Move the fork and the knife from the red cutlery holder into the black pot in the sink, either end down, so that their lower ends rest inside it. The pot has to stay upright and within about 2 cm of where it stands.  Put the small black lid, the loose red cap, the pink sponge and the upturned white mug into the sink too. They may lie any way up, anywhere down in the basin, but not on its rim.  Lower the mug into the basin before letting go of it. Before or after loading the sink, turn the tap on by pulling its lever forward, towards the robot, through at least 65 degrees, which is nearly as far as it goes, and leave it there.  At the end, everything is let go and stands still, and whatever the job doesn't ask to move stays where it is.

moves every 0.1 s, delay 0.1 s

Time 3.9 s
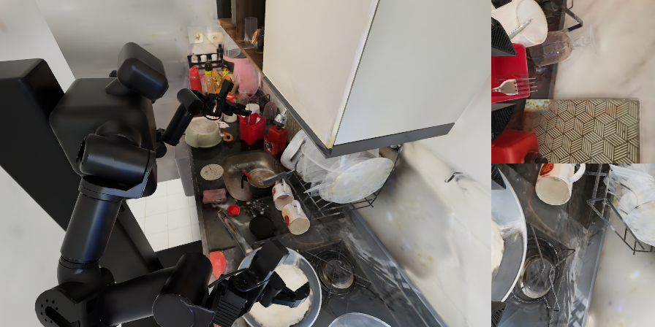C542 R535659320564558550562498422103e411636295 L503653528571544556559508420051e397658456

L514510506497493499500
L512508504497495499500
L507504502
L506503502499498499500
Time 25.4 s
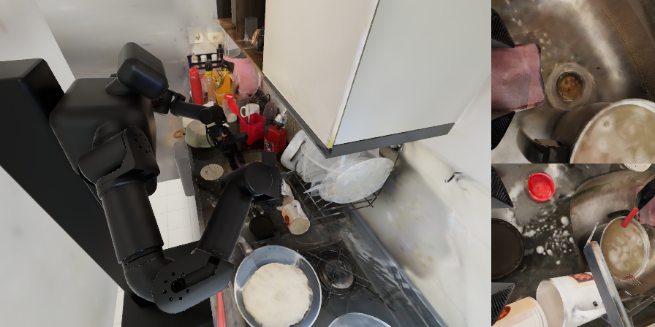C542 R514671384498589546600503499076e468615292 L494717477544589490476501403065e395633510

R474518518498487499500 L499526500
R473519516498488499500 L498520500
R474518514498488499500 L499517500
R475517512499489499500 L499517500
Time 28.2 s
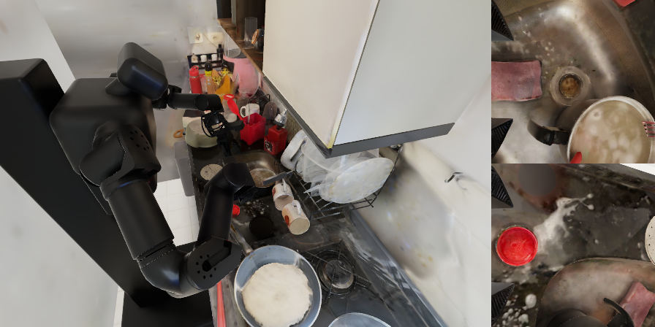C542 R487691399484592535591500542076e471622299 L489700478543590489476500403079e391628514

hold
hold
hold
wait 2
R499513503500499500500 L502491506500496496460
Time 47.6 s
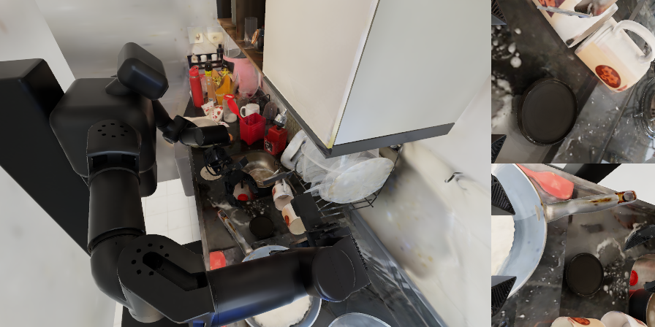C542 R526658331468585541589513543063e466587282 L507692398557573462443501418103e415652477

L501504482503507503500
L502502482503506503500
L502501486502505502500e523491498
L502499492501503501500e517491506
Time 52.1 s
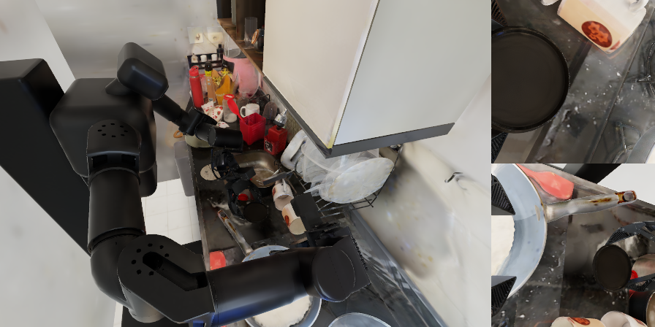C542 R526658331468585541589513543063e466587282 L507693387545579459432500427096e435642477

hold
hold
hold
L495499512500501500490
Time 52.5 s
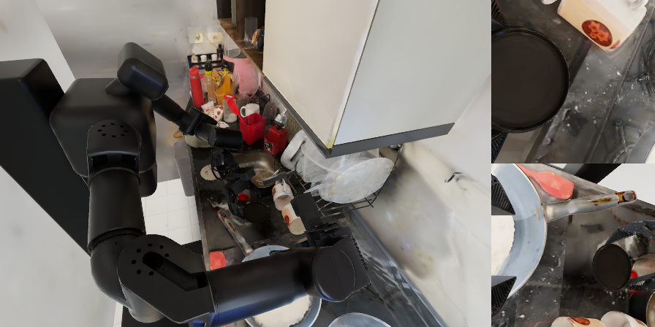C542 R526658331468585541589513543063e466587282 L507693386545579459432500427096e435642479

L490498525500502500490
L489497533501503500490
L489496534
L489496534500502499490
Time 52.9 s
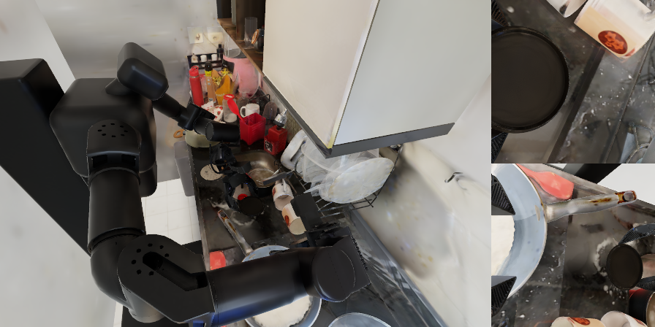C542 R526658331468585541589513543063e466587282 L503693396543580458430500429096e431640487

L488497533500503499490
L488498535
L489497535501502500490
L490497535
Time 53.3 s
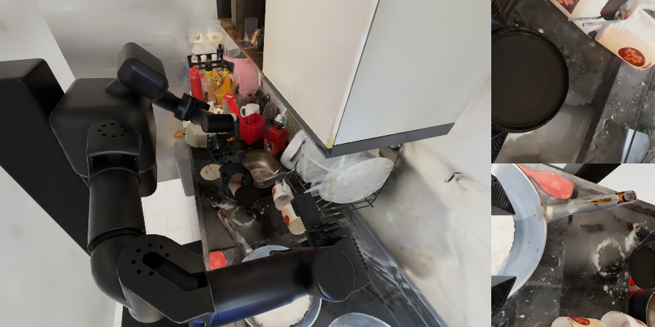C542 R526658331468585541589513543063e466587282 L499691407542579456428500431096e425636499

L491497536501502499490
L491498536
L491499537502501500490e475484522
L492500536e476485519
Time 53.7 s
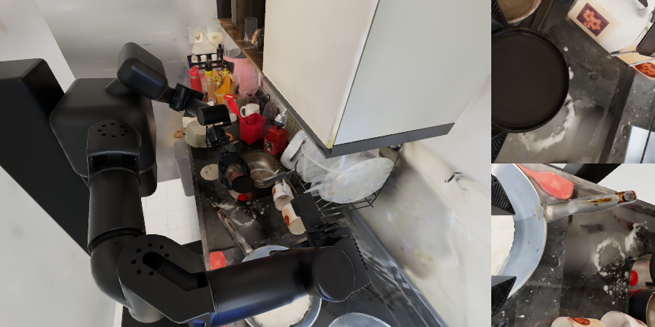C542 R526658331468585541589513543063e466587282 L494690423541579455425501434096e416627511

L491500534501501500490
L491501536
L492501537501501501490
L492502537502501501490
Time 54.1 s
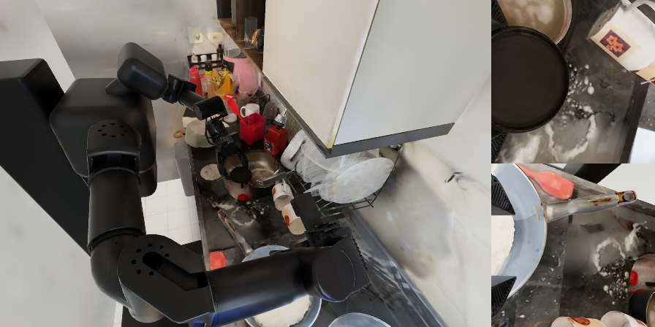C542 R526658331468585541589513543063e466587282 L492689435541579455424502435096e408621518

L493502537
L493504536502501501490
L493507536502502502490
L496510536503502501490
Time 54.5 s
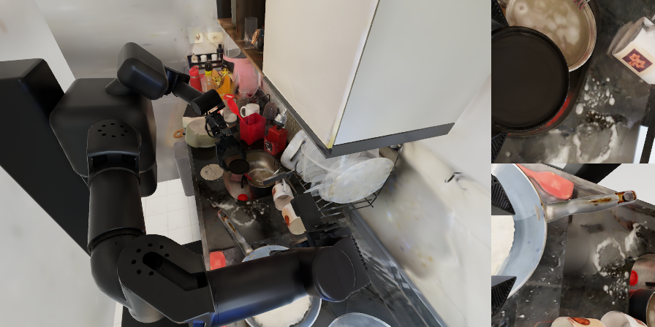C542 R526658331468585541589513543063e466587282 L489690451539581455423502437096e400611524

L497512536503501501490e487494503
L497515533503501502490e490498501
L497519532503501503490
L499521530503502503490
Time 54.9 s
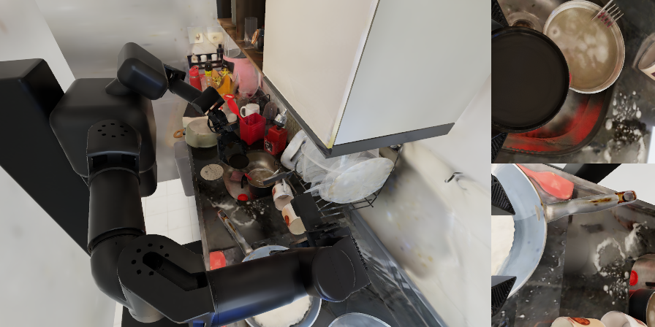C542 R526658331468585541589513543063e466587282 L489694465537583458421504439096e395608525

L500523528503502502490
L500526523502502502490
L499529518502502503490
L499533513502501503490
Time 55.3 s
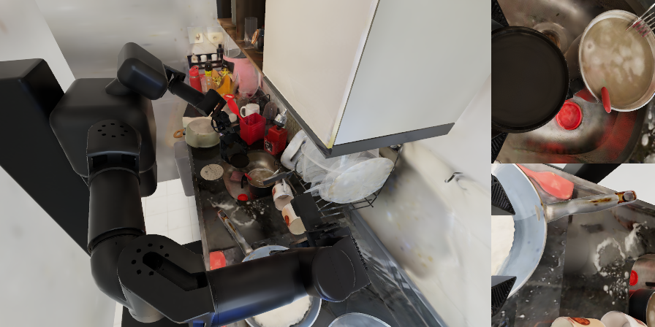C542 R526658331468585541589513543063e466587282 L489704476533586460419504442096e396610525

L500533508
L498522502
L497519501500501502490
L499520501
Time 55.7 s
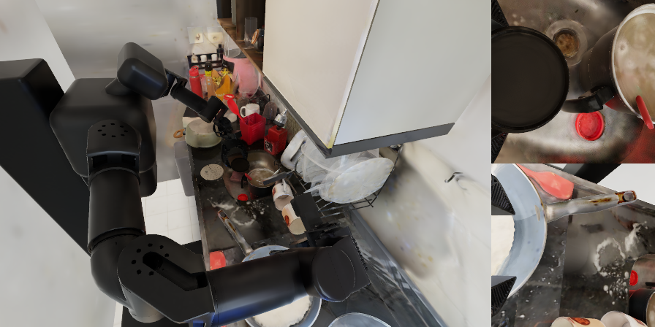C542 R526658331468585541589513543063e466587282 L489714480531587461418503442096e398614523

L499520502
L498515500501501501490
L498513499
L499511498e500510494
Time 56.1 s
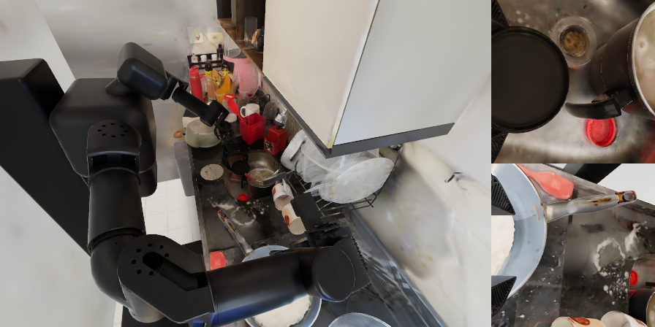C542 R526658331468585541589513543063e466587282 L490721481530587462418504443096e400618521

L498510499e499509495
L498509497
L498508498
L499507499
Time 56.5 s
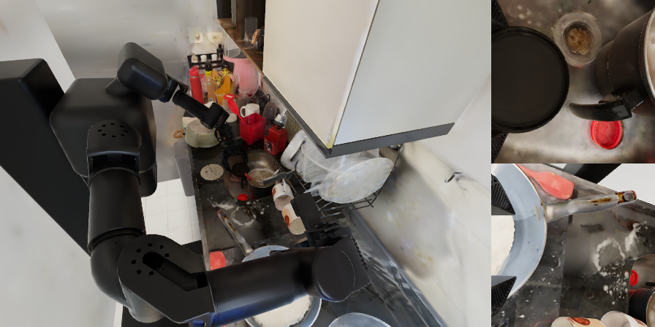C542 R526658331468585541589513543063e466587282 L490724481530588462418503444096e400620520

L498507499
L498507498
L498505498
L498503498
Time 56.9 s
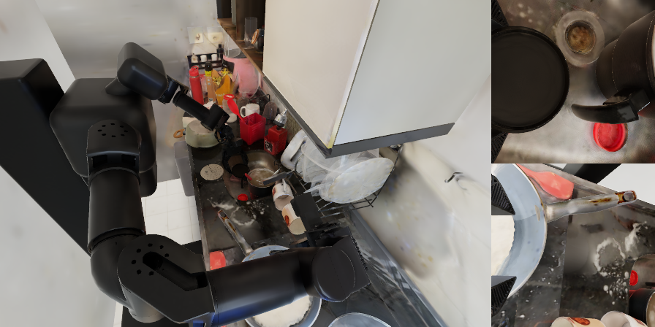C542 R526658331468585541589513543063e466587282 L490726481530588462418503444095e400621519

L499501499
L499501499
L499501499
L499501499
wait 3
L499500500500500500514
L499500500500500500508
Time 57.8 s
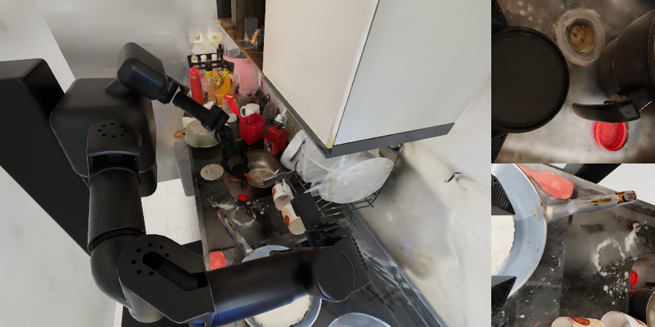C542 R526658331468585541589513543063e466587282 L489727481529588462417503444096e400621519

L500484500500500500506
L500468500
L502454507500499500494
L503446513499498500493
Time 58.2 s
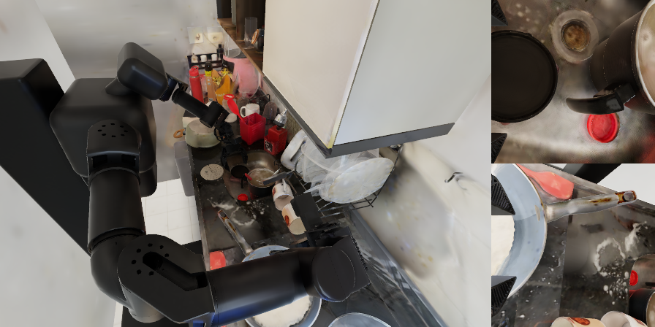C542 R526658331468585541589513543063e466587282 L488719480529588461418502443101e398617521

L504445522499496500495
L504447528500495500500
L504449531500494500500
L504449531499494500500
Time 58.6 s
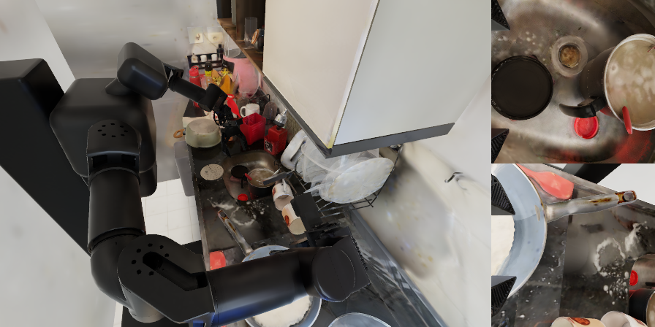C542 R526658331468585541589513543063e466587282 L489698488529587461421499439095e394605526

L505451534499493499500
L507453536500492498500
L509458539501491497500
L512462540501490496500
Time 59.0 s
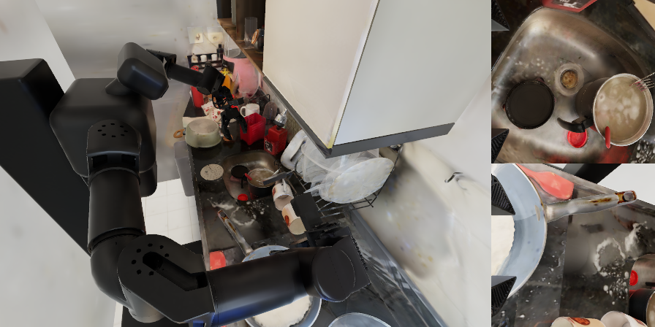C542 R526658331468585541589513543063e466587282 L490679501534586462428498431095e389595529

L512470538501489496500
L512476534501490496500
L512481532501490495500
L513483532501490495500
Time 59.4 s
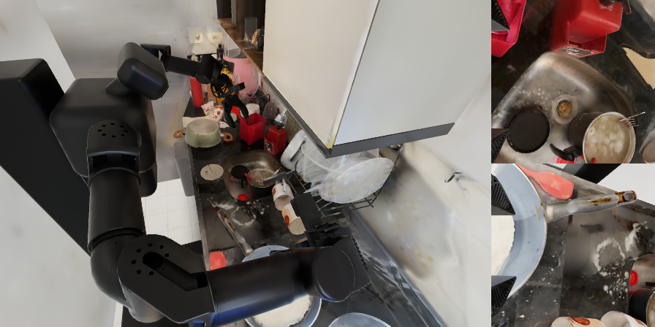C542 R526658331468585541589513543063e466587282 L495668515544584468438502421095e387589529

L511486532501490496500
L512486532501490496500
L511488533501492498500
L511490534501492499500
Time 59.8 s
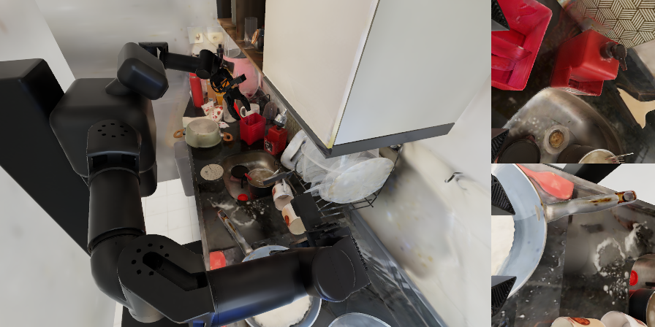C542 R526658331468585541589513543063e466587282 L499663528552582476450506414095e386588529

L511492532501493499500
L510493532501495500500
L509496533500495502500e517521498
L509497533499496503500e521524497
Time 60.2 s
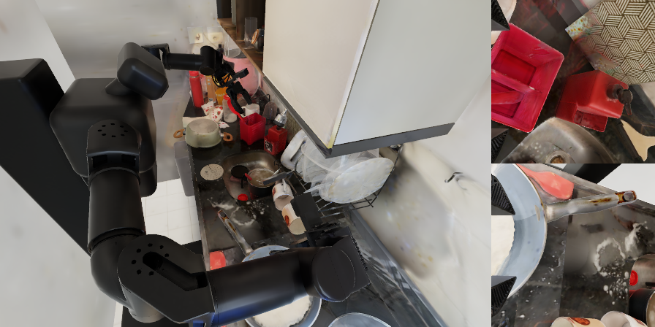C542 R526658331468585541589513543063e466587282 L503661542553583482457508410095e390591529

L507504530498497505500
L506505529499497506500
L509497517
L507497514499499502500
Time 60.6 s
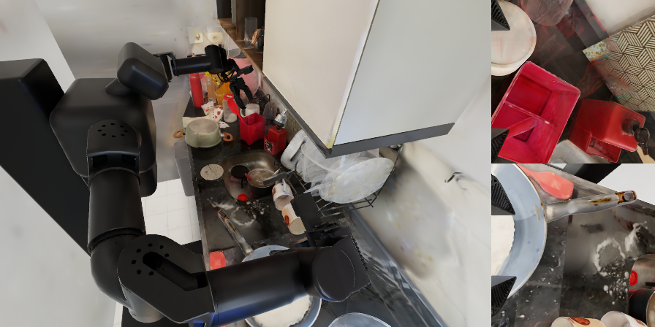C542 R526658331468585541589513543063e466587282 L504662554547587483461504408095e400599528

L503501518499500504500
L506500517499499503500
L506499512
L505498510500500501500
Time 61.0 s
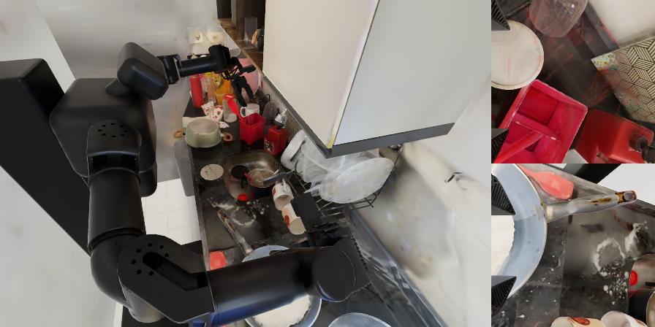C542 R526658331468585541589513543063e466587282 L505663561543589483461501408095e407600527

L502500510500500502500
L503499507
L503499506499500501500
L502499506
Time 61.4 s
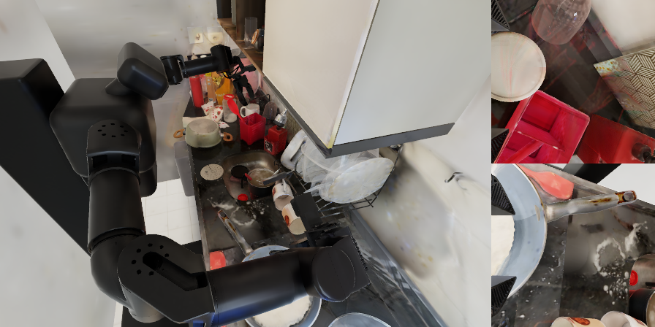C542 R526658331468585541589513543063e466587282 L505664565541590482461499408095e412600526

L503498505500499501500
L502499506
L502499505500500501500
L501499503
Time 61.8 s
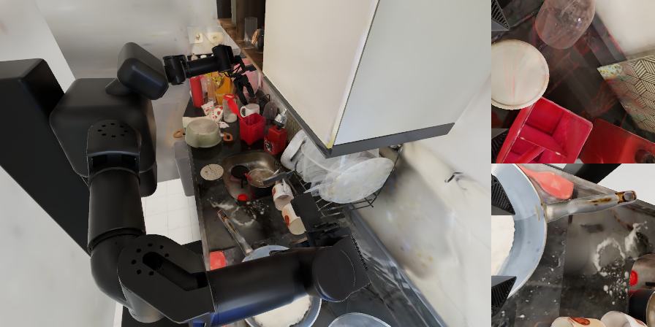C542 R526658331468585541589513543063e466587282 L506664567539590482462498408095e415600525

L502498501
L501498500
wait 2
L504511499501501500500
L508524498501503499500
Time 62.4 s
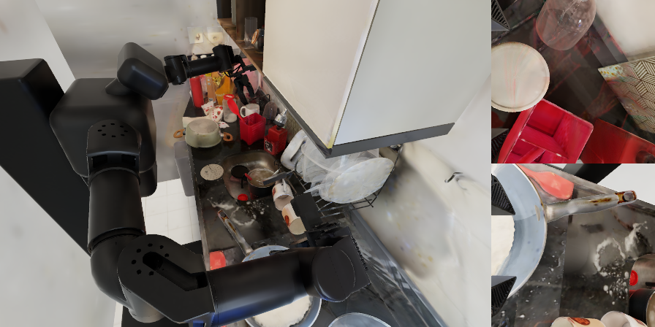C542 R526658331468585541589513543063e466587282 L506664568539591482461499408095e417600524

L508530496
L505528497500501501500
L505523497
L504520498
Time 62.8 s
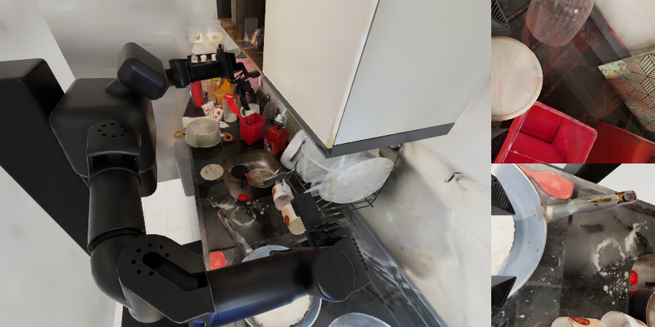C542 R526658331468585541589513543063e466587282 L510674566539590481458500409095e421603522

L500512501501500501469
L497506502501500501469
L498503501500499500474
L498503501500499500478
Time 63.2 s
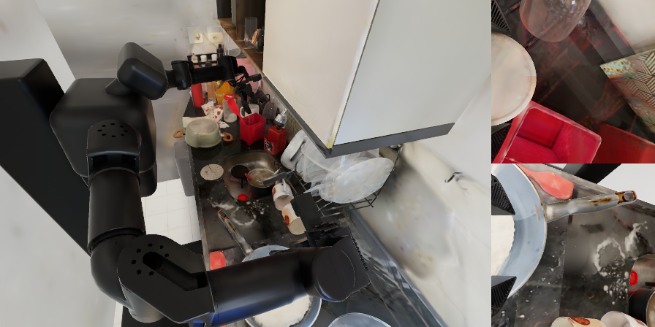C542 R526658331468585541589513543063e466587282 L511678566539590482457500410088e423605521

L498502501500500500478
L497502501500500501478
L497486501500498500490
L497469502499497499490
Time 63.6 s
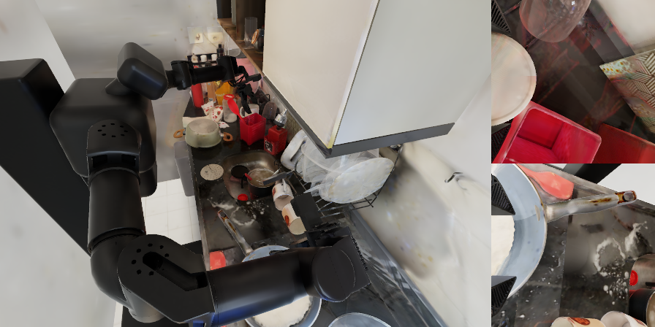C542 R526658331468585541589513543063e466587282 L511678566539590482457501410088e423605521

L499455504498493492490
L500449503497488487490
L495452505498488488490
L493456504498488489490e463496508
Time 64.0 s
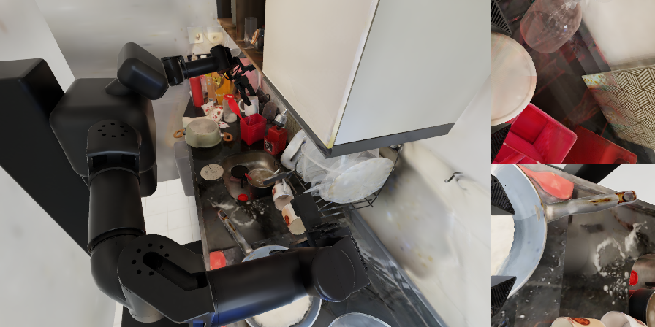C542 R526658331468585541589513543063e466587282 L509661566550585484471500404088e411601526

L495465503498490490490e472498504
L497473501499493492490
L497487501500496497490
L500493501
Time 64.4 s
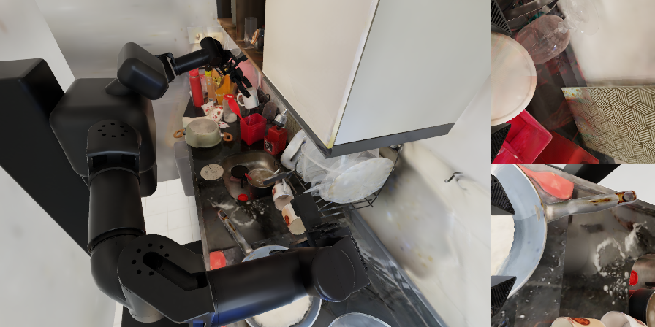C542 R526658331468585541589513543063e466587282 L507650567561579490484500401088e400600528

L502495500
L503495500
L503495500
L503494500
L503495500
L502496500
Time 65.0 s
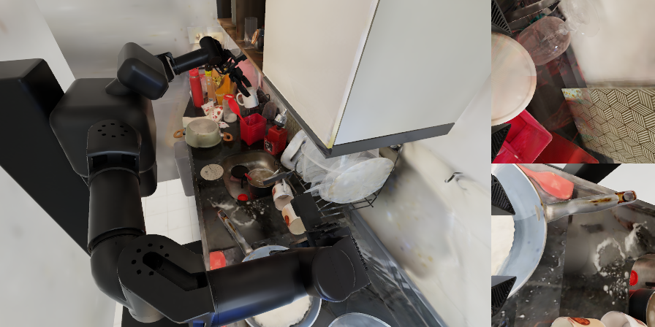C542 R526658331468585541589513543063e466587282 L507649567561578490485500401088e400600528

L501497500
hold
hold
hold
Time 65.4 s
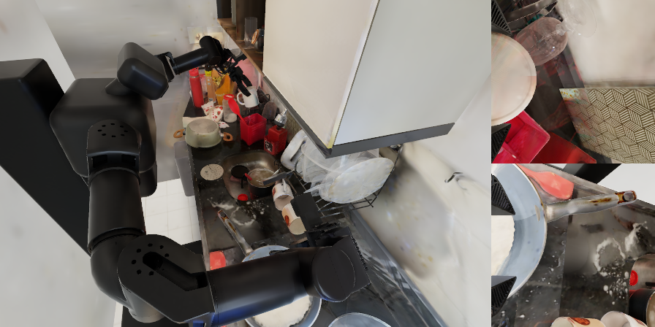C542 R526658331468585541589513543063e466587282 L508648567562578490485500401088e399600528

hold
L503498487501502499490
L507497473501503499490
L506499466501504500490
L506501466502504500490
L506499466502504499490
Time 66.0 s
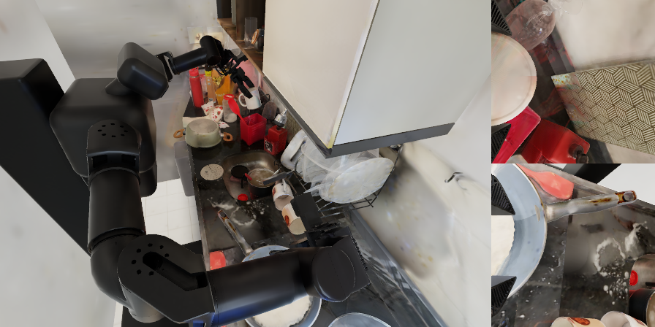C542 R526658331468585541589513543063e466587282 L511646557563577489481502402088e398600528

L506500465501505499490
L506501465502505500490
L506502465502504500490
L506502462501504500490e505514496
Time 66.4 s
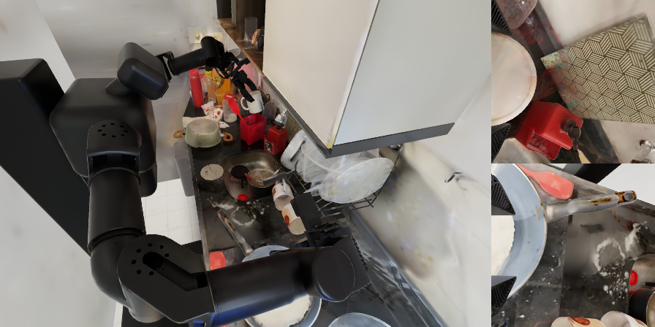C542 R526658331468585541589513543063e466587282 L514645543563576488475506403088e397601527

L505504464501504501490e507515495
L506506462501505500490
L505507463501505500490
L502510463501505502490
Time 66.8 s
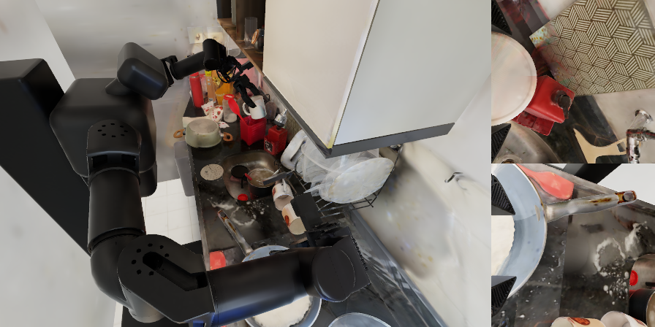C542 R526658331468585541589513543063e466587282 L516646529563577486469508405088e399606526

L501512463501504502490
L502511463501504502490
L501513464500505503490
L500514464500505503490
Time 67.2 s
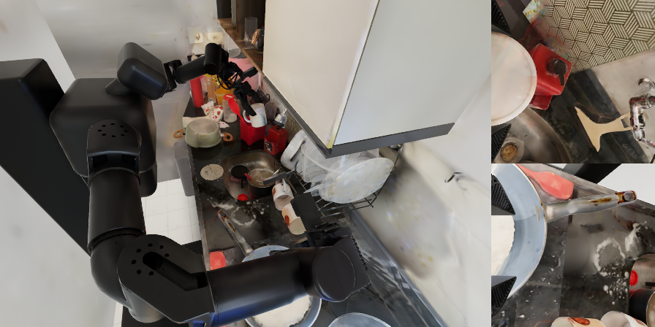C542 R526658331468585541589513543063e466587282 L517651514559579484464509407087e402610524

L500514465501504502490
L500517465501505503490
L500520466501505503490
L501523472502504503490
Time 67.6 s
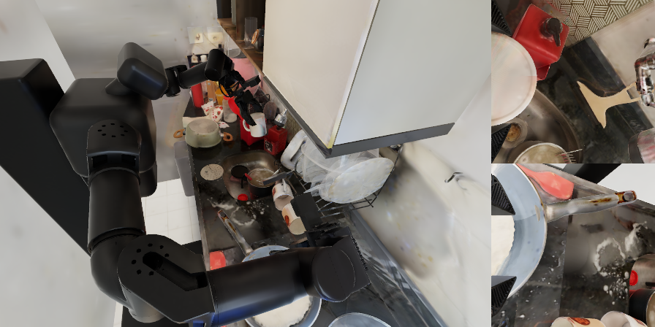C542 R526658331468585541589513543063e466587282 L517657501555582482458508410087e407614522

L501527474502504504490e512505495
L501531479503503505490e512503495
L502532486504502504490
L503534490504502504490
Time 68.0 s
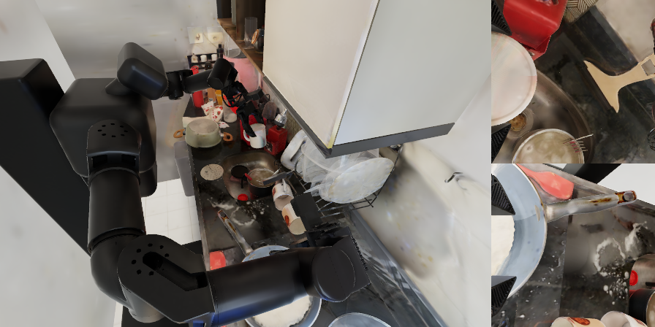C542 R526658331468585541589513543063e466587282 L517668492550585483453510412087e412617519

L502537491503502504490
L502537492502501504490
L501537493502501504490
L501538494502500504490
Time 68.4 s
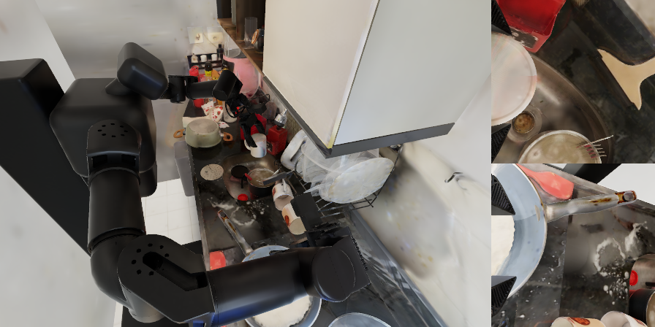C542 R526658331468585541589513543063e466587282 L518681489546588486451511414087e415620517

L500538495502500503490
L499538495502500503490
L497539496501499504490
L498525497
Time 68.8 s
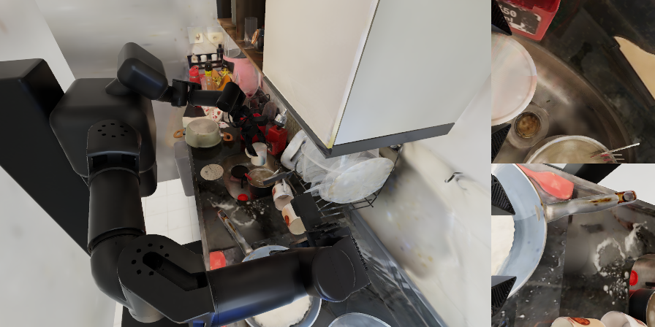C542 R526658331468585541589513543063e466587282 L519696488542590489451512414087e417625513

L498521497
L499522499
L495525498501500502490
L496519498
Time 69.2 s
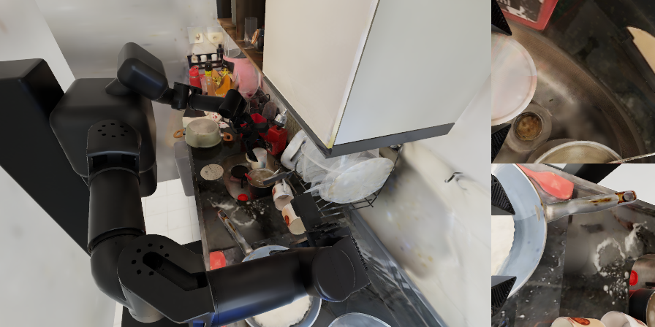C542 R526658331468585541589513543063e466587282 L519705488541591489451512414087e418627511

L498515498
L498513499
L497513499
L497511499
